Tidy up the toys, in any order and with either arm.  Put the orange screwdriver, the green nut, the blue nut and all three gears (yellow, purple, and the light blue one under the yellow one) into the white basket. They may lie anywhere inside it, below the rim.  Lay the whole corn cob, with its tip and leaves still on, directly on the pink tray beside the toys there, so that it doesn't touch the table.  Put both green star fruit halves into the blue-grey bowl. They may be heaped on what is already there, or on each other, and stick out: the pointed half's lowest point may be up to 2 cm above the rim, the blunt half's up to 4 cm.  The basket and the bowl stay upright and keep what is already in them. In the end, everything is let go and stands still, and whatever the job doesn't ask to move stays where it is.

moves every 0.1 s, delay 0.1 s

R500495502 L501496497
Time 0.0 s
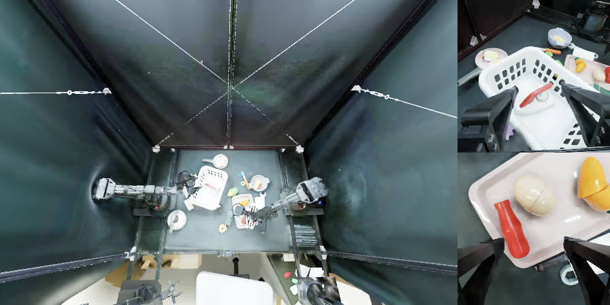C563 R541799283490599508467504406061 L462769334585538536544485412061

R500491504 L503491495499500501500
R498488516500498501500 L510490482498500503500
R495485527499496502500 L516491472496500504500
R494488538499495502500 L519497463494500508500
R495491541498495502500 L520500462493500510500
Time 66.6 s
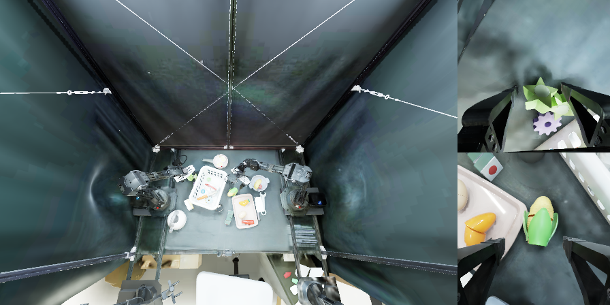C563 R521794332473585455564482426059 L434813358505597524581482556061

R498504506
R498504506
R498505506
R499505506
R499504506
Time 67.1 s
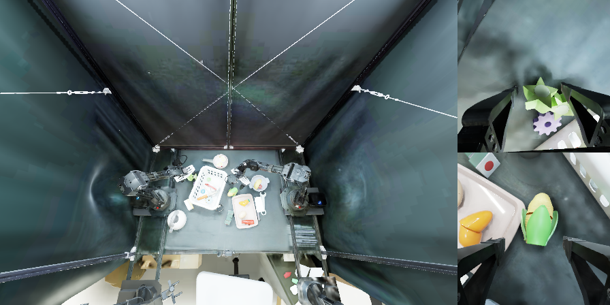C563 R521796332473585456564482426059 L434813358505597524581482556061

R498503506
R498501505
R498499505
R498498505
R498498505
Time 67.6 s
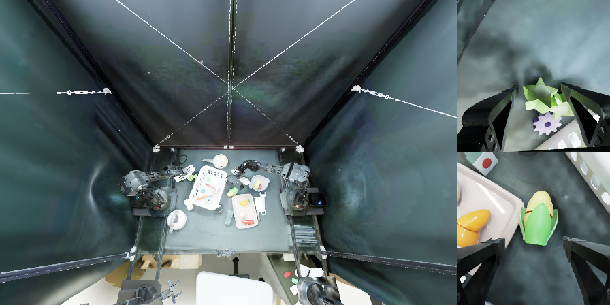C563 R521798332473585456564482425059 L434813358505597524581482556061

R498498505
R498498505
R498498504
R499498502
R499498502
R499498502
R498498502
R498498502
R499498502
R499498502
R499498502
R499498502
R498498502
R498498502
R498498502
R498498501
R498498501
R498498501
R498498501
R498498501
R498498501
R500504500501501501500 L500500500500500500460
R501509499501502501500 L500500500500500500460
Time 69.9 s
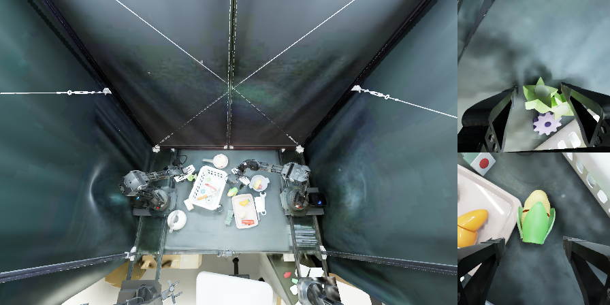C563 R521798333472585456563482425059 L434813358505597524581482556061

R499517494 L500500501500500500460
R499522489499502499500 L500500500500500500462
R498523487 L500500500500500500463
R499521485 L500500500500500500463
R500519486
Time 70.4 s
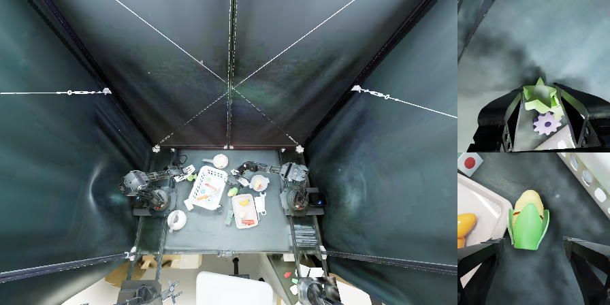C563 R519803333468585458561485422059 L434813358505597524581482556038

R501516488
R502513490
R502512489
R502511490
R502511490
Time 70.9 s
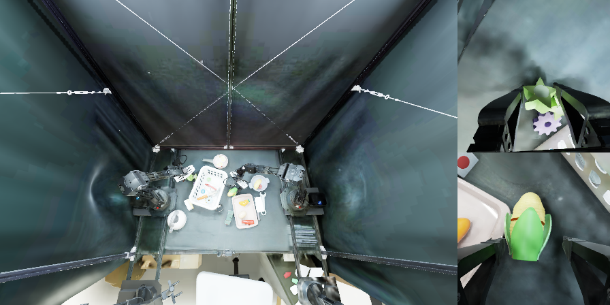C563 R517807331468585458560484422059 L434813358505597524581482556038

R503510491
R504509491
R504509492
R504508492
R504508493
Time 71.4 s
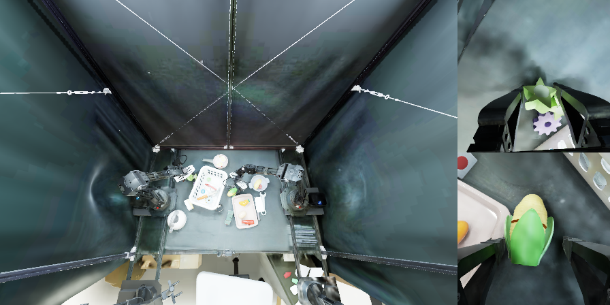C563 R516809329468585458561484422060 L434813358505597524581482556038

R504507493
R504507493
R505506494
R504505494
R504505494499500499460
R504505494499500499460
